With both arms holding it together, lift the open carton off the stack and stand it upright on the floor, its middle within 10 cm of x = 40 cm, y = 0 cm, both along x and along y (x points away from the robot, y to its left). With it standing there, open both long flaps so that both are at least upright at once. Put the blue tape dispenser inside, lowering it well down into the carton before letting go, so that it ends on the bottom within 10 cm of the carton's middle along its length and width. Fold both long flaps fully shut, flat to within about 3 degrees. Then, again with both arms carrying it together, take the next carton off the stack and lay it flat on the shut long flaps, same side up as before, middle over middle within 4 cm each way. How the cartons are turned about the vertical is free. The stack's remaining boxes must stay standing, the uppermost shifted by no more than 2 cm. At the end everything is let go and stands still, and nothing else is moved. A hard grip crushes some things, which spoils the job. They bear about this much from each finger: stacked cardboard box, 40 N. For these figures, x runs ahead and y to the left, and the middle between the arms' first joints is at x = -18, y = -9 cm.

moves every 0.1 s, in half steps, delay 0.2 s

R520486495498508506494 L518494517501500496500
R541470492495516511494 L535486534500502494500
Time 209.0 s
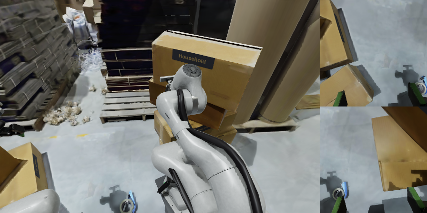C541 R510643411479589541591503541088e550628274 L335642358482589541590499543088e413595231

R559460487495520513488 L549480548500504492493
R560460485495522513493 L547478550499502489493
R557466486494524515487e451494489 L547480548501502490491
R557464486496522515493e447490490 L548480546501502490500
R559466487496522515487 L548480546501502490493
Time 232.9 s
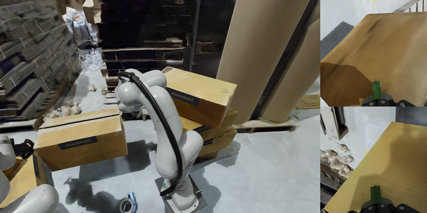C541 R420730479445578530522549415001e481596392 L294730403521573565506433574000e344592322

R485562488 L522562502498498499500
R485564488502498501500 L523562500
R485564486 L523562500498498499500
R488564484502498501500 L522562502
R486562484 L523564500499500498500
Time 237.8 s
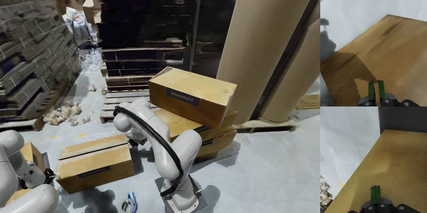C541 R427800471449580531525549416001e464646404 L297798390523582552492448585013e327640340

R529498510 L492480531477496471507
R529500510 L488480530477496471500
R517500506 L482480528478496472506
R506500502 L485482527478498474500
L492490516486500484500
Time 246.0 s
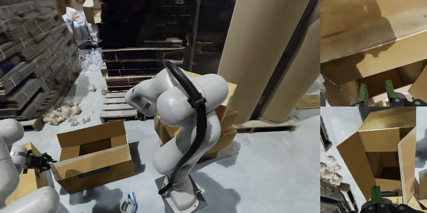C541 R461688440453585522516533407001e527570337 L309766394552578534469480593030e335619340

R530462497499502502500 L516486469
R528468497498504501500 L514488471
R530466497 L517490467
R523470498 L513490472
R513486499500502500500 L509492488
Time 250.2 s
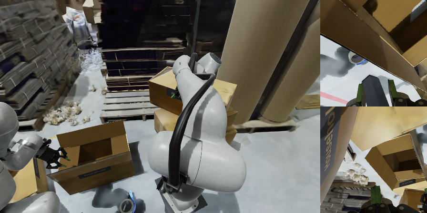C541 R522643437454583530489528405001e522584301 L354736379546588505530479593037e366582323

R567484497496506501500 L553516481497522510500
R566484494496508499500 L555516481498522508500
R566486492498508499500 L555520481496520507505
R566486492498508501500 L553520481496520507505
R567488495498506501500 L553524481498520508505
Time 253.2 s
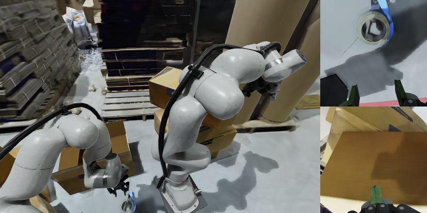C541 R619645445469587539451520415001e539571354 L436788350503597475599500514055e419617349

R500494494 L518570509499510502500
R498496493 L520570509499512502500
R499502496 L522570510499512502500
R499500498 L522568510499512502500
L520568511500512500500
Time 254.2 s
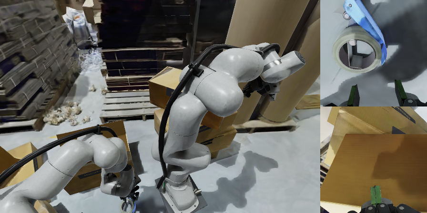C541 R620646445468587539451520415001e540572356 L445818350497597475600502495055e433648349

L506536508
L506524510502504501500
L504518509502504499500
L502520509
L500518508502502499500
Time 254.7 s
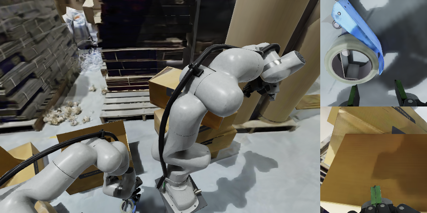C541 R620646445468587539451520415001e540572356 L447825350497597476600501491055e434654348

L502518507
L504516507502504499500
L502516507
L502510509
L500504508
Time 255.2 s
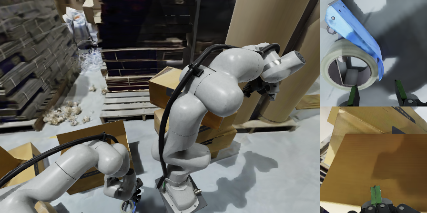C541 R620646445468587539451520415001e540572356 L448829350497597477599500488055e434657348

L500502508
L498502508
L498502508
L498502506
L499502504
hold
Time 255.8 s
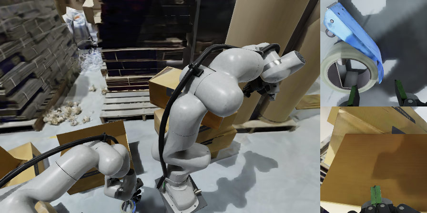C541 R620646445468587539451520415001e540572356 L448829351497597477599500488055e434658348

hold
hold
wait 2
L502522499
L505540497498502499500
L504542499
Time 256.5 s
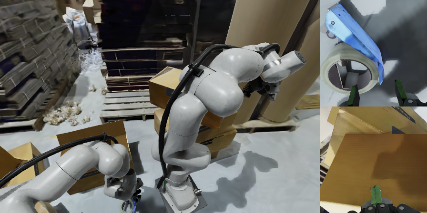C541 R620646445468587539451520415001e540572356 L448830351497597477599500489055e434660348

L504530501
L502520501
L501522496
L499522496
L500510500
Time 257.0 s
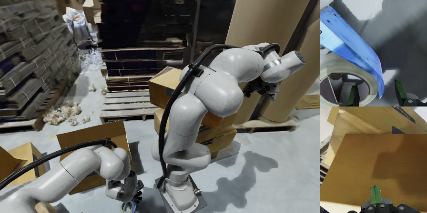C541 R620646445468587539451520415001e540572356 L448838350497597476599500488055e434667347

L502508501
L501510498
L499516496
L499516498
L500510500
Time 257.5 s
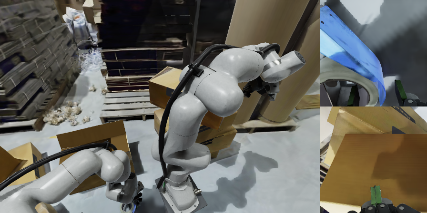C541 R620646445468587539451520415001e540572356 L448842349497597476599500488055e434670346

L502504501502502501460
L502500501502502501460
L499500502500502500460
L498500501500500500460
L499500502500500500467
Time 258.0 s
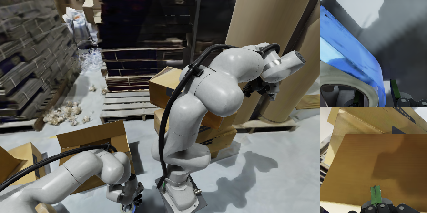C541 R620646445468587539451520415001e540572356 L448843349497597477599500487033e434672345

L503500503502500499472
L503500503500500500473
L501500498500500500473
hold
hold
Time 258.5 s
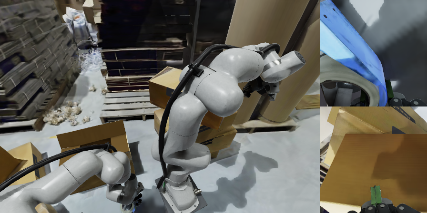C541 R620646445468587539451520415001e540572356 L448843349497597477599500487028e434672345

hold
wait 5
L499476502498500501490
L499454504
L497414512495500503490
L492392514
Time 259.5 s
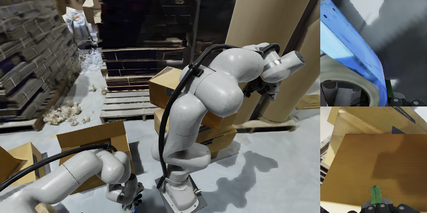C541 R620646445468587539451520415001e540572356 L449840349497597476599500487028e434667346

L486382513495500503490
L485382511495500503490
L483386508495500503490
L485384511497500503490
L483384510
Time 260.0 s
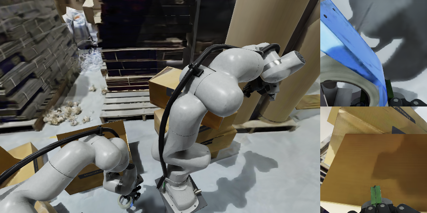C541 R620646445468587539451520415001e540572356 L447812351495596472599501486028e433641347

L483384508498498501490
L483386510498498501490
L483386510
L486384515
L488384513499500504490
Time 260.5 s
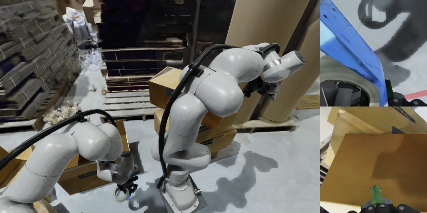C541 R620646445468587539451520415001e540572356 L444783353495595470599502487028e428614340

L490384516
L491386518
L491386525
L489388526
L476396535501500504490
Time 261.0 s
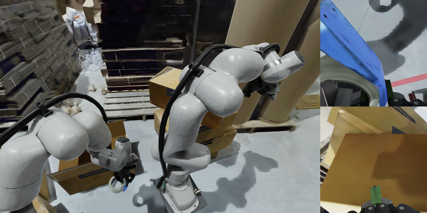C541 R620646445468587539451520415001e540572356 L443754357494595470599502487028e419592327

L465404540
L451428543501498504490
L450446541
L446468540501498502490
L444476541
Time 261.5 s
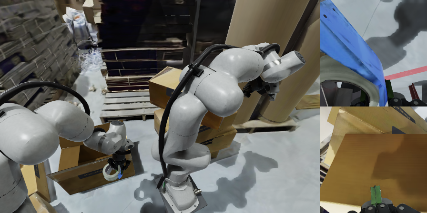C541 R620646445468587539451520415001e540572356 L435733367492595470599504488028e408580317

L441484543501498502490
L439488542
L441496543
L441500543501498502490
L441502544
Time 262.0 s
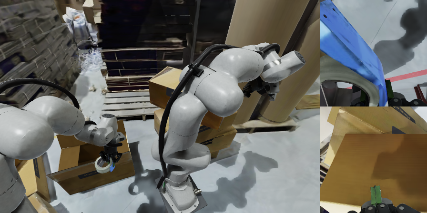C541 R620646445468587539451520415001e540572356 L421730376492595471599505489028e403580319

L443500545
L442498547
L442498549501498502490
L444498549
L444500547
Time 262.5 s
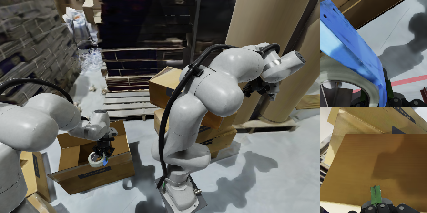C541 R620646445468587539451520415001e540572356 L407731387491596472599506491028e400582324

L444502547500498500490
L442502549
L442504547500498500490
L445508545501496498490
L445514544
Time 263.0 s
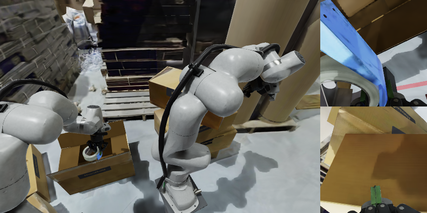C541 R620646445468587539451520415001e540572356 L393733398492596472599506492028e398586331

L444516541501498496490
L448524540501498496490
L453532539501496496490
L462546534501496496490
L472552530502498494490
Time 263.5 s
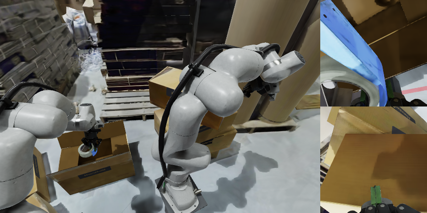C541 R620646445468587539451520415001e540572356 L381739407495596472600503494028e395593339

L485532519
L483522518501498496490
L481518516502498494490
L477526517502496494490
L478524513
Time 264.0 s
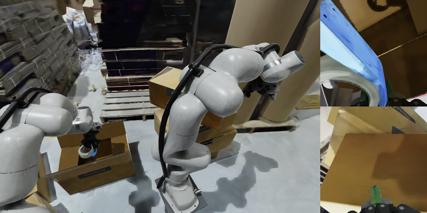C541 R620646445468587539451520415001e540572356 L377749411500596473600499496028e392600347

L486512513502500499490
L489506512501500498490
L483508510
L483510510501498498490
L487506509
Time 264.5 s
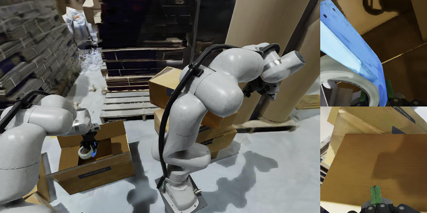C541 R620646445468587539451520415001e540572356 L373754413503596473600496497028e389604350

L487506509501498496490
L485504509
L488502507
L493496504
L497494503
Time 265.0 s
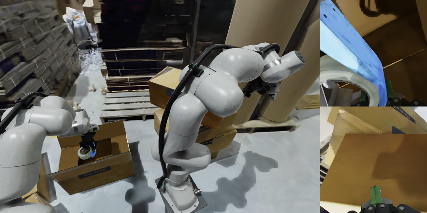C541 R620646445468587539451520415001e540572356 L371756414505596474600494498027e387606352

L495494503
L493494502
L495494503
L496498501
hold
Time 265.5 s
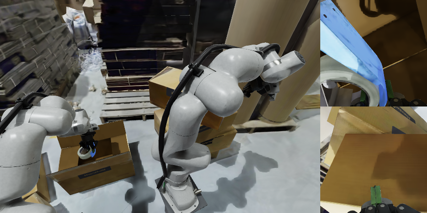C541 R620646445468587539451520415001e540572356 L371756415505596474600494498027e387607352

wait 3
L500524500
L500548500
L501572502
L501574504
L503568505
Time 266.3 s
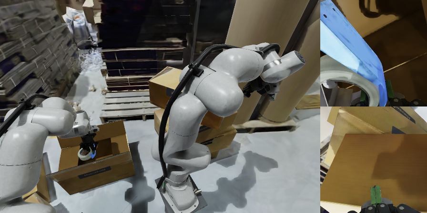C541 R620646445468587539451520415001e540572356 L371764414504596473600495498028e387611355

L501566504
L501568504
L501570504
L501570504
L501568504
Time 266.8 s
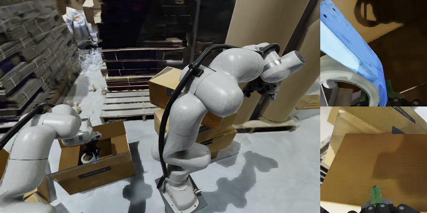C541 R620646445468587539451520415001e540572356 L371782414505596473600495498028e385625361

L501568504
L501568504
L501570504
L501570504
L501570504
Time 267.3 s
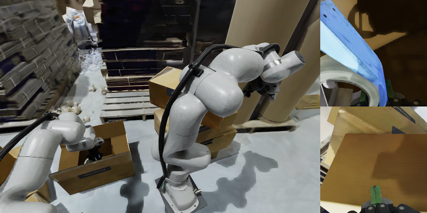C541 R620646445468587539451520415001e540572356 L371799414505596473600495498028e384641364

L501570504
L501570504
L501570504
L501570504
L499568504
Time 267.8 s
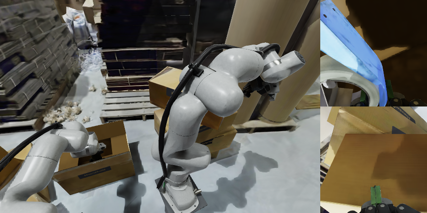C541 R620646445468587539451520415001e540572356 L371817414505596474600494498028e383657365

L499540502
L499534504
L501532502
L501542502
L500532500
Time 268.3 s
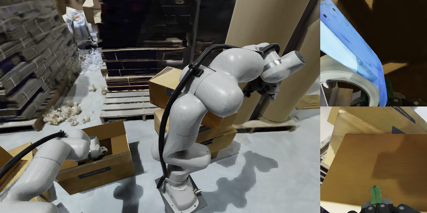C541 R620646445468587539451520415001e540572356 L371829414505596474600494498028e382670363

L499518504
L499514502
L500520500
L500518500
L499514502
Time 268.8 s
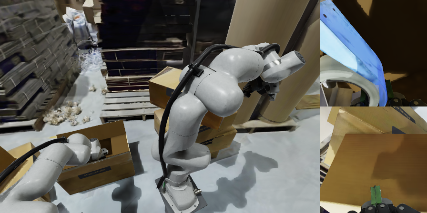C541 R620646445468587539451520415001e540572356 L371836414505596474600494498028e381678360

L499512502
L500516500
L500516500
L500508500500500500523
L499502502500500500523
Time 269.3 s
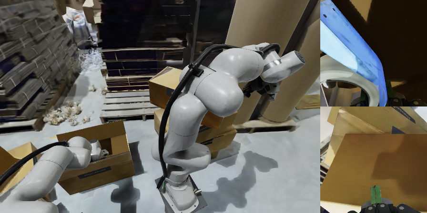C541 R620646445468587539451520415001e540572356 L371839414505596474600494498028e381683359

L500500500500500500523
L501500498500500500515
L499502496500500500506
hold
hold
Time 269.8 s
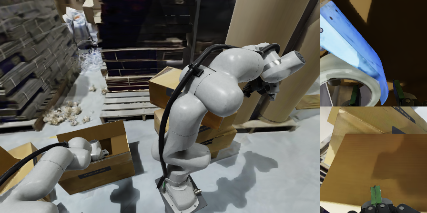C541 R620646445468587539451520415001e540572356 L371839414505596474600494498051e381684358

hold
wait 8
L498472501498492501500
L496442501497486503500
L491404502495476505500
L490392497494470507500
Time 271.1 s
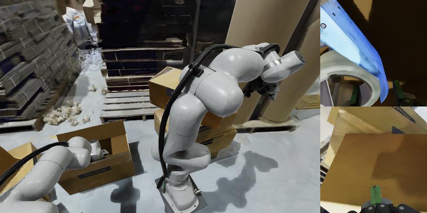C541 R620646445468587539451520415001e540572356 L371834415506596473600495503050e381677360

L490394491494466509500
L492398490495464511500
L492396492495466511500
L491392494497466512500
L490388491497464510500
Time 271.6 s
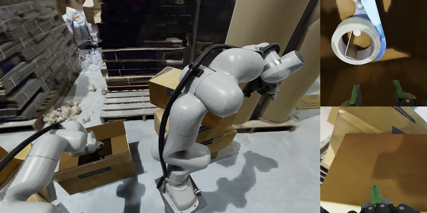C541 R620646445468587539451520415001e540572356 L369807415507596472594503534050e383649364

L490388489499466510500
L491392485501466511506
L491396485503464511506
L489408480504464509508
L487416480504464507500
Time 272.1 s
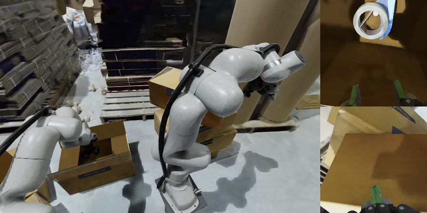C541 R620646445468587539451520415001e540572356 L366778413508596475577510562056e386624360

L487428478506464508507
L489432479508464508500
L490442477509464506508
L488446476507464506505
L486454474507464506509
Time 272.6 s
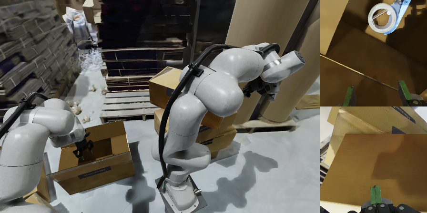C541 R620646445468587539451520415001e540572356 L363759407509598483552510585065e388605350

L488456474509464506505
L491462473509464504508
L487464472509464504500
L487466472507464506508
L489466470507462506505
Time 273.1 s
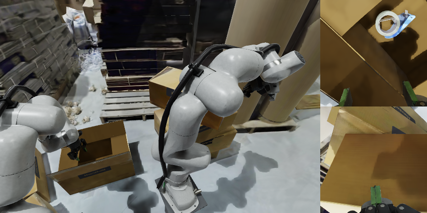C541 R620646445468587539451520415001e540572356 L360748400509599493520505598079e389593341

L492474469507464506507
L490478466509464506500
L489494464507466506500
L492502469507474506500
L492506477505480505500
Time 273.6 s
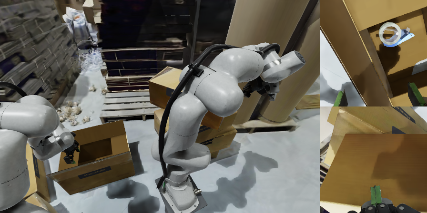C541 R620646445468587539451520415001e540572356 L357742391504600502487499599087e389586333

L497504489503486503500
L501504490501490502500
L498504491503490503500
L497506489503490503500
L496506491503490503500
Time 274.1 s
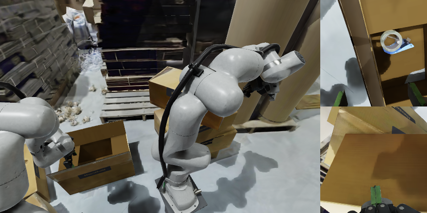C541 R620646445468587539451520415001e540572356 L355744386500600505474496597087e389585332

L496506493501492502500
L498506491501492502500
L499506496501494502500
hold
L499502504
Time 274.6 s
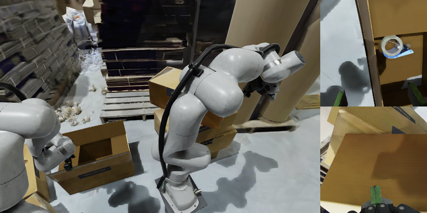C541 R620646445468587539451520415001e540572356 L355745383498600506468493594087e389586332

L499500504
L499500504
hold
hold
hold
